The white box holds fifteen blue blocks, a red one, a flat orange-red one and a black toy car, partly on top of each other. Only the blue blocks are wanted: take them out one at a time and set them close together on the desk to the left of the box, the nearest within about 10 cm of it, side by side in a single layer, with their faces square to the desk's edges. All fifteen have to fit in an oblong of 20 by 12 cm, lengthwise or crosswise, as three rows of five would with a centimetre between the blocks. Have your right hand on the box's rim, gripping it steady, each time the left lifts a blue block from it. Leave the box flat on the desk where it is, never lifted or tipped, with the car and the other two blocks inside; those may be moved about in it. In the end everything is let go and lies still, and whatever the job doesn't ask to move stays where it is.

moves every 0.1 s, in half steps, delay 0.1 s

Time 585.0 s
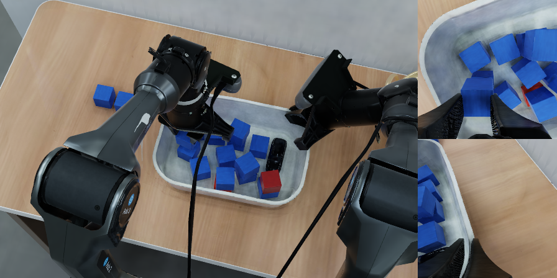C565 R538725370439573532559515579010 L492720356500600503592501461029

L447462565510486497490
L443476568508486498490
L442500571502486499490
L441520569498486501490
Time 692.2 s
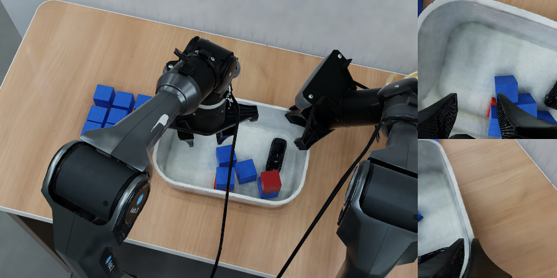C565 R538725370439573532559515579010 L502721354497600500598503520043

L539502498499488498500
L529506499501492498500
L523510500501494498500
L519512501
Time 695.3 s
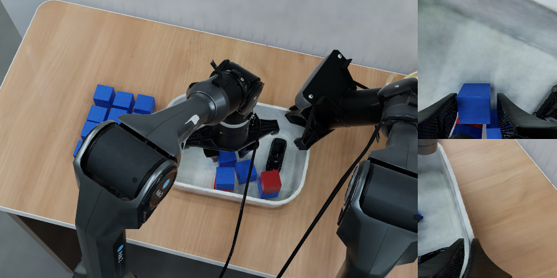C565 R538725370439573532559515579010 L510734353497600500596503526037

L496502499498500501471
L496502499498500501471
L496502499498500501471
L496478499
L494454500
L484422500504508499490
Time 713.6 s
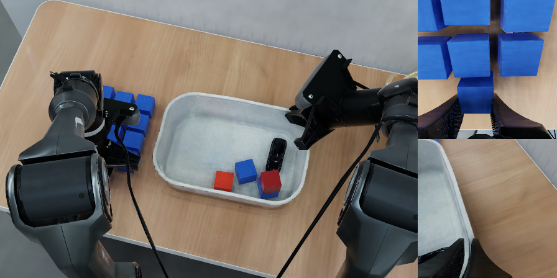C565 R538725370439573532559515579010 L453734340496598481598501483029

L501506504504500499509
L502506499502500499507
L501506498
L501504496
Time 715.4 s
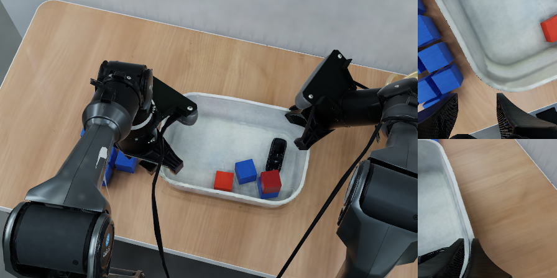C565 R538725370439573532559515579010 L476720342501600497583497444042

L564496500504526491500
L571498502505530488500
L580498504509534487500
L595498507512540484500
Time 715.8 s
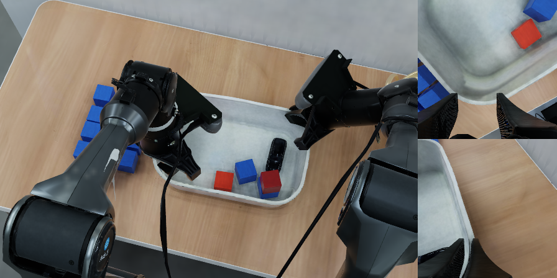C565 R538725370439573532559515579010 L485719341504600497572495431042

L601498507514542484500
L603502506512542484500
L599504506512542484500
L571502504509528487500
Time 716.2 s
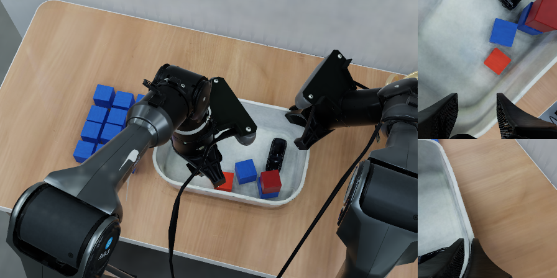C565 R538725370439573532559515579010 L499719341510599501553496415042

L563506504507522488500
L557508504508520490500
L557510504508520490500
L548508502506516490500
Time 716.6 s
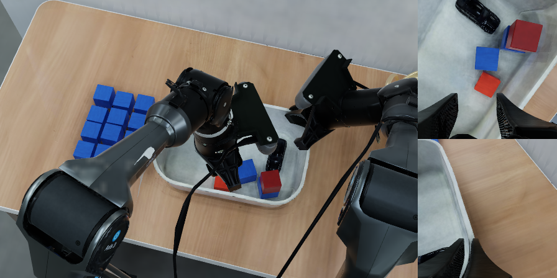C565 R538725370439573532559515579010 L508721342514599503540497408042

L540510502504510493500
L532512502502504493500
L527512501502502493500
L525512500502502493500
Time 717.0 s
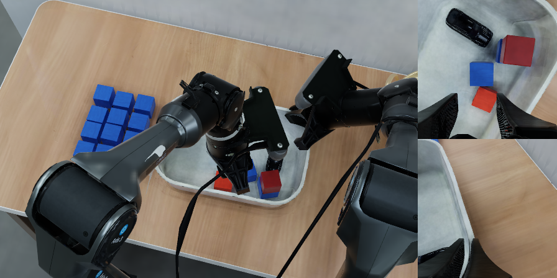C565 R538725370439573532559515579010 L512723342516599504534498406042

L522514498
L520516497
L517518495
L515512494
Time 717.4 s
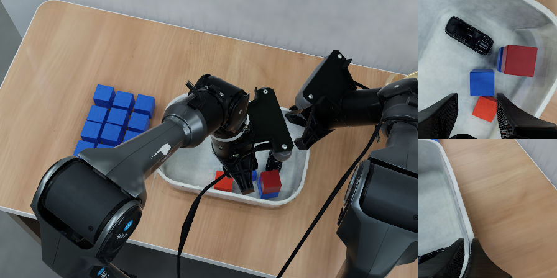C565 R538725370439573532559515579010 L514725343518598505533499405042

L511508493
L509506494
L507504494
L507504494
L507504494
L507504494
L507504494
L507504494
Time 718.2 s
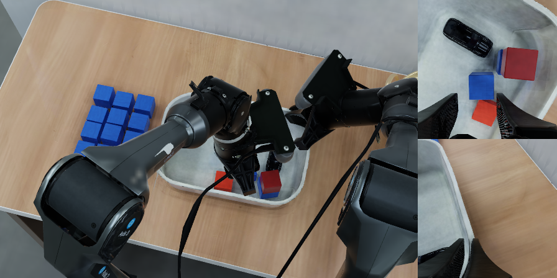C565 R538725370439573532559515579010 L515726343518598505532499405042

L507504494
L505502497
hold
hold
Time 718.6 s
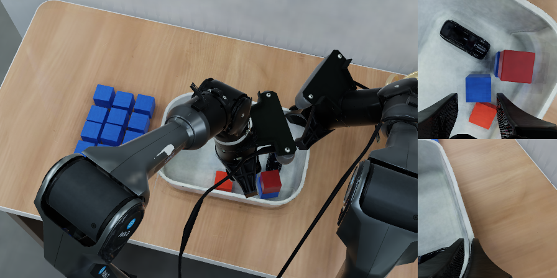C565 R538725370439573532559515579010 L516726342519598505532498405042

hold
L504514501
L507526502
L507538502
L506542500
L504534501
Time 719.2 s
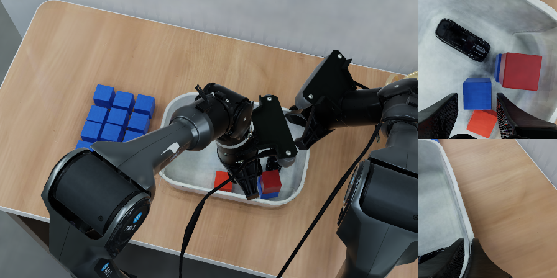C565 R538725370439573532559515579010 L517731342519598504533498406042

L504524501
L502512501
L500506500
L500502500500500500460
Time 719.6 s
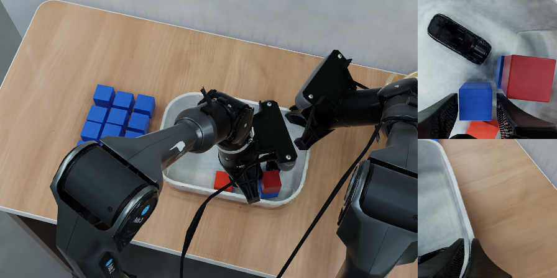C565 R538725370439573532559515579010 L517734342519598505534498406042

L500500500500502500460
L500500500500502500472
L500500500500502500472
L500500500500500500472
L498476501
L498452499
L483426498500492500490
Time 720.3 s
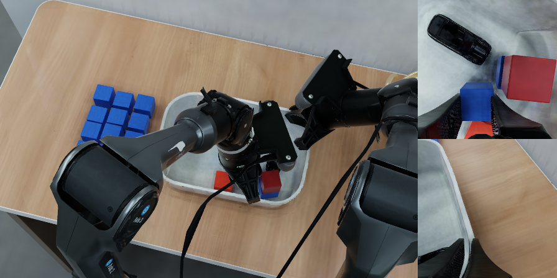C565 R538725370439573532559515579010 L517734342519598505533498406029

L467404500502484499490
L443414502502474501490
L423430505501468502490
L429450504501470502490
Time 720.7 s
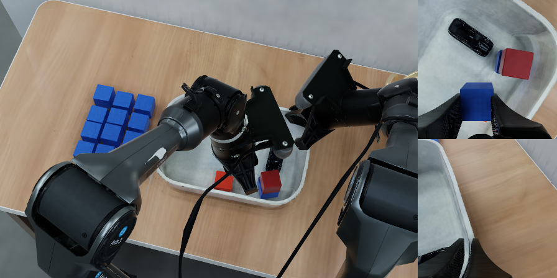C565 R538725370439573532559515579010 L513722342520598506541497409029

L422466504501470502490
L414478502501468504490
L415486497501470504490
L410490496501468504490
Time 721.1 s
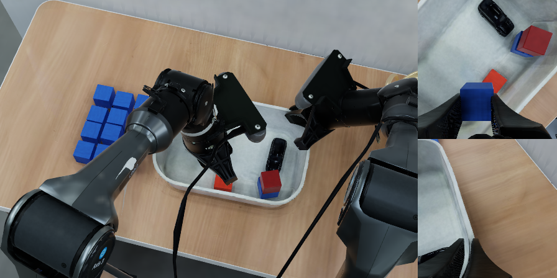C565 R538725370439573532559515579010 L502717343519598510556498417029

L406492497501466502490
L413494498501470502490
L413494498501470502490
L412494496501470502490
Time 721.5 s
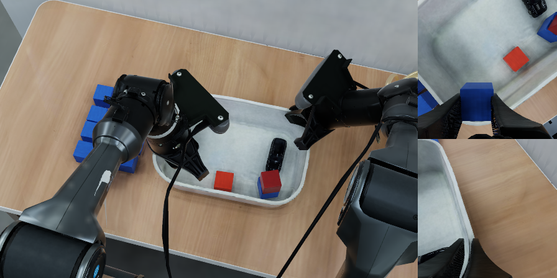C565 R538725370439573532559515579010 L489716344516598513571498429029

L418496494499472502490
L416496493499470502490
L412496494501470502490
L417494492501472502490
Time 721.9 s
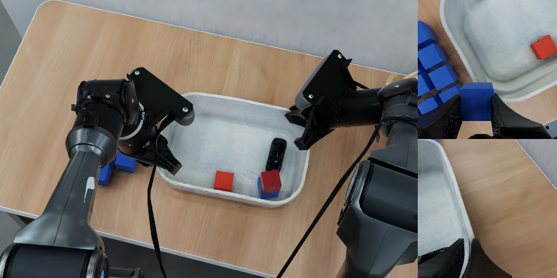C565 R538725370439573532559515579010 L475716345513598516582498443029

L417496492500472500490
L417498492500470500490
L422498493500472500490
L422508493498472501490
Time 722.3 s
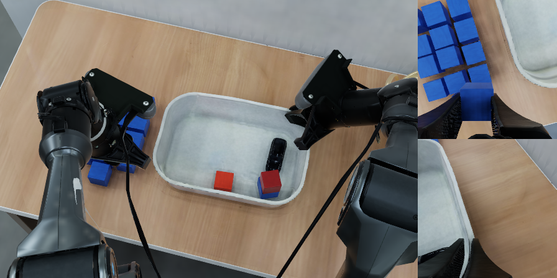C565 R538725370439573532559515579010 L462716345510598518591499458029

L420518494498470501490
L431520495498472499490
L442534499500476500490
L452542500500482500490
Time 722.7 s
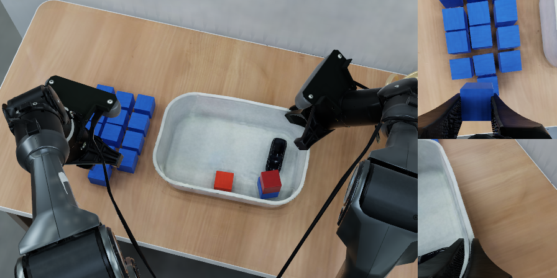C565 R538725370439573532559515579010 L450719344507598518597498474029

L461544500500486500490
L471532499500490500490
L482528501502494501490
L490526501
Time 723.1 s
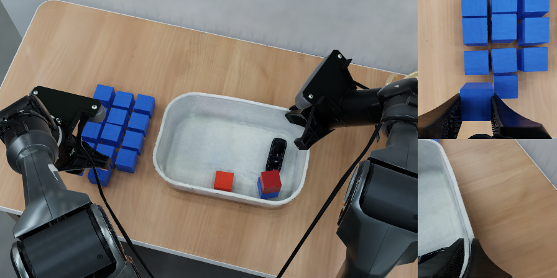C565 R538725370439573532559515579010 L444725344506598519598498481029

L494526500
L496524499
L496520499
L496518499
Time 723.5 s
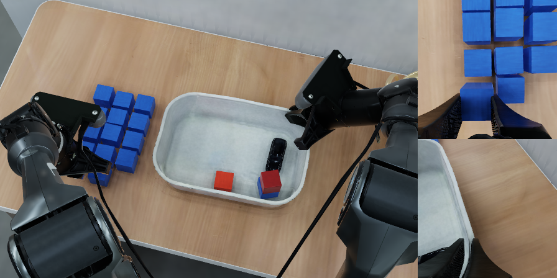C565 R538725370439573532559515579010 L444729344505598519598498482029

L496518499
L496518499
L496512499
L496506499
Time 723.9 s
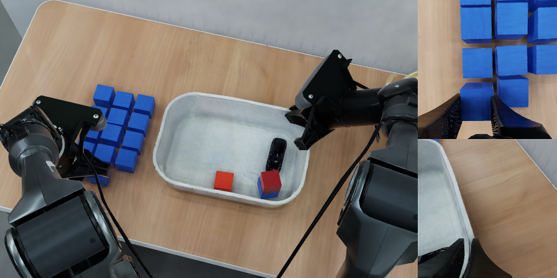C565 R538725370439573532559515579010 L444732344505598520598498482029

L496502499
L498502499
hold
hold
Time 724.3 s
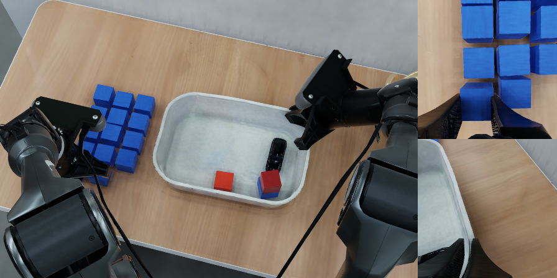C565 R538725370439573532559515579010 L444733344505598520598498482029

hold
L506506500
L511512503
L511514501
L507514502
L505510503500496500514
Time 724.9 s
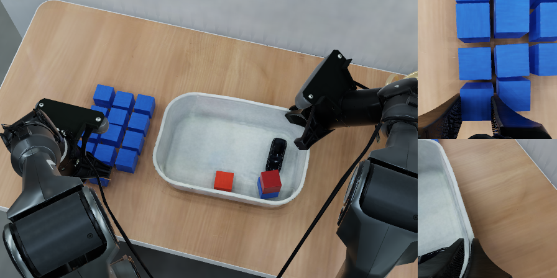C565 R538725370439573532559515579010 L444734344505598520598499481029

L503504503500496500506
hold
hold
hold
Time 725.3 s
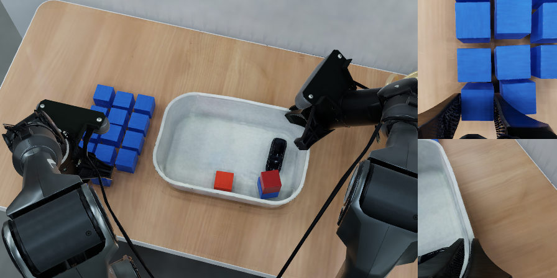C565 R538725370439573532559515579010 L445735344505598520598499482035

hold
hold
L502478499
L500456500
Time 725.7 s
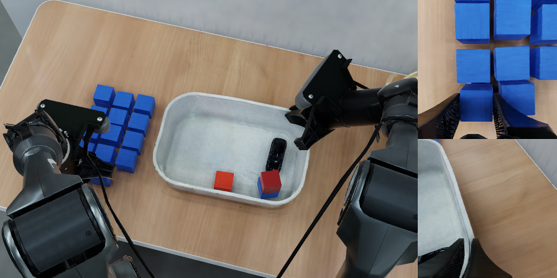C565 R538725370439573532559515579010 L445735345505598520599498483035

L516432498499508498500
L531416494502514499500
L555426490501524498511
L571442488503530497511
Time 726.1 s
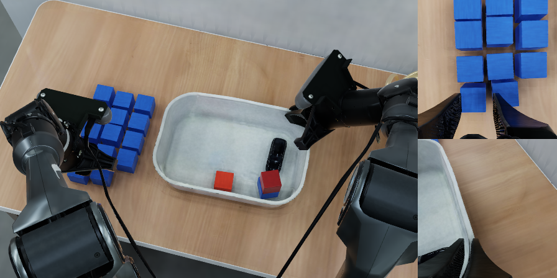C565 R538725370439573532559515579010 L448726345507598520598498479037

L561462488503528497506
L565472489503530497500
L576478491505534495500
L572484490505532495500
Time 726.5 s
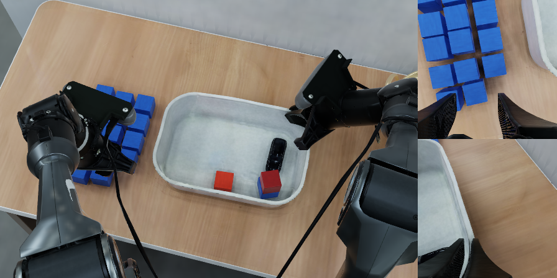C565 R538725370439573532559515579010 L458721344511597520593497464045

L577490486505534495500
L582494483505536495500
L575494485505534495500
L575494487505534495500
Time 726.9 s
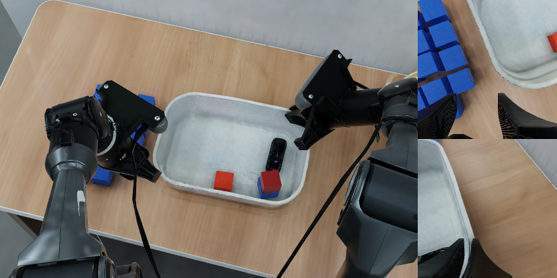C565 R538725370439573532559515579010 L471720342517597519585495448045

L579494488505536495500
L572492490507532494500
L574492491507532494493
L580492492509534494493
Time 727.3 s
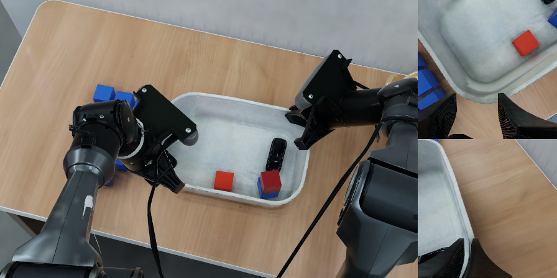C565 R538725370439573532559515579010 L482720340523596516574494433044

L571494494509532494500
L575494495507532494500
L580496496507534494500
L572494498507532494500
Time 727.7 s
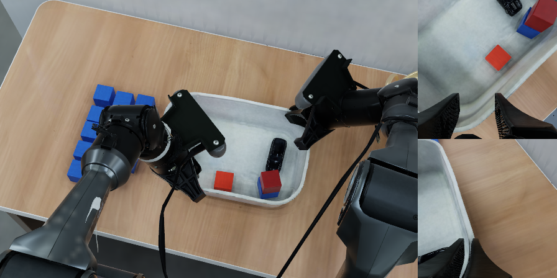C565 R538725370439573532559515579010 L494719337529595514560494420039

L576492499507532494500
L582490499509534494500
L574490499507532494500
L576490499506530492500
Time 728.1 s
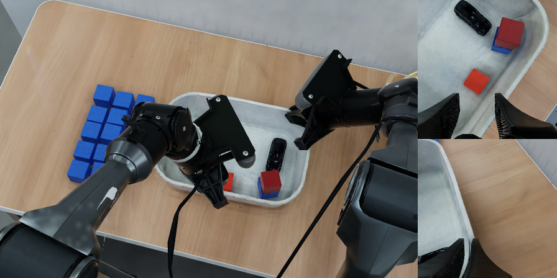C565 R538725370439573532559515579010 L506720336533594510544494411039

L574492499506530492500
L572492498507528494500
L556492500507522494500
L546492503505514497500
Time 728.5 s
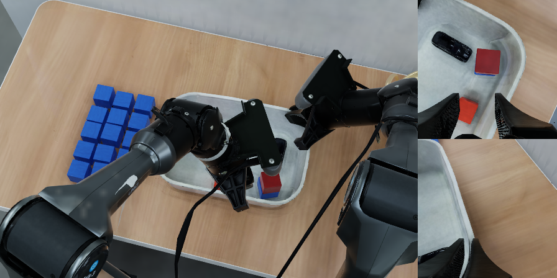C565 R538725370439573532559515579010 L516720335537593506530495405039

L540492502505508497500
L536492503503506497500
L530492505
L526492506
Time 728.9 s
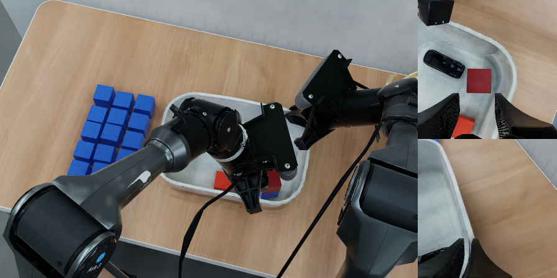C565 R538725370439573532559515579010 L522720334538592505524496403039

L524494504503502497500
L522494505
L520494507
L518492508504502499500
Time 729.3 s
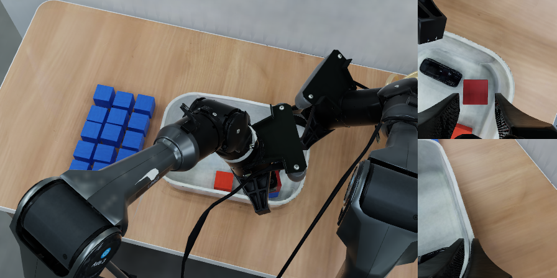C565 R538725370439573532559515579010 L526720334538592505523495403039

L512492507
L506492507
L504494507
L504494507
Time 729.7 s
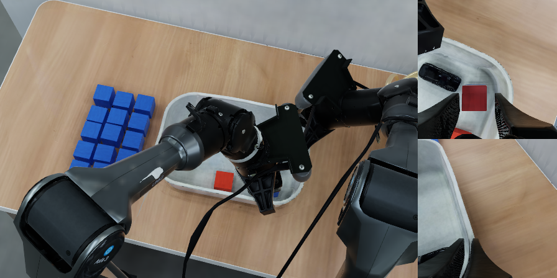C565 R538725370439573532559515579010 L527720334538592505523496403039

L504494507
L504492507
L502492508
L502494506
L502496506
L502496506
L502496506
L502496506
L502494506
L501496504
hold
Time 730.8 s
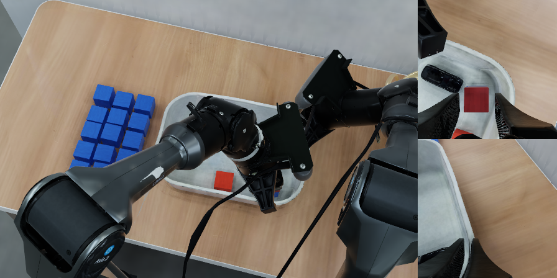C565 R538725370439573532559515579010 L528719334539592506523496403039

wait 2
L501512502
L503526503
L505540503
L506548498
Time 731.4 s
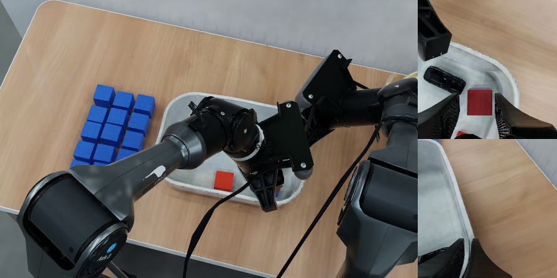C565 R538725370439573532559515579010 L528721336539592507523498403039

L507540494
L505530495
L502518493
L500510494
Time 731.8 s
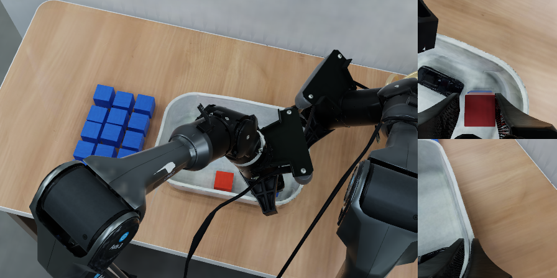C565 R538725370439573532559515579010 L529726336539592507523498403039

L500506492498500499462
L500506492498500499462
L500506492498500499472
L498506492498500501472
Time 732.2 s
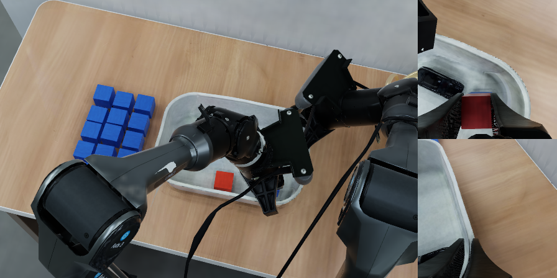C565 R538725370439573532559515579010 L529727336539592508523498403029

L497506490496502501472
L496482491
L494460491
L471444491
L451436494
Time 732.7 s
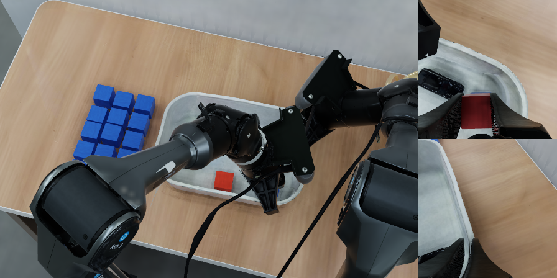C565 R538725370439573532559515579010 L529724336539592507522498403029

L435452504
L429468514
L449490534
L471504549
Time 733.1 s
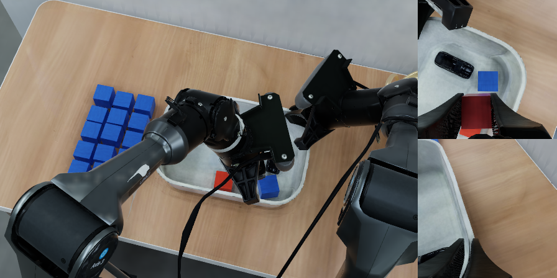C565 R538725370439573532559515579010 L520718338538592507524497403029

L494526549
L506542540
L508546531
L508530523
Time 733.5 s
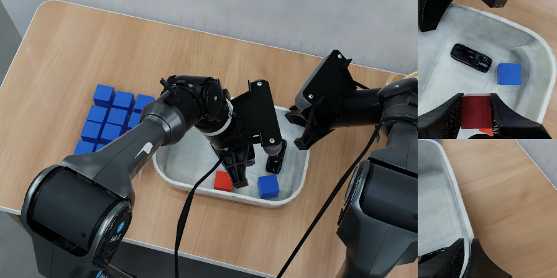C565 R538725370439573532559515579010 L518722345538592505522496403029

L505526513
L504524507
L503526503
L499526498
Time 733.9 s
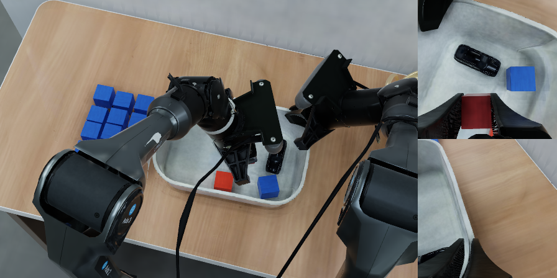C565 R538725370439573532559515579010 L519727348539592506522497402029

L499524496
L498522494
L499522496
L497522495
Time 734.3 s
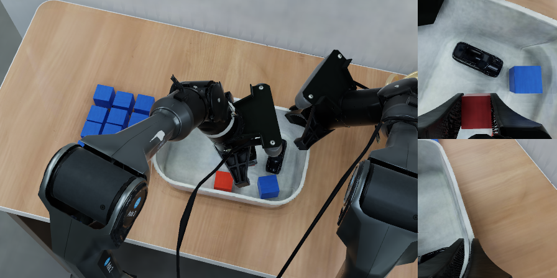C565 R538725370439573532559515579010 L519730348539592506522497402029

L497518495
L497512495
L498508494
L498504494
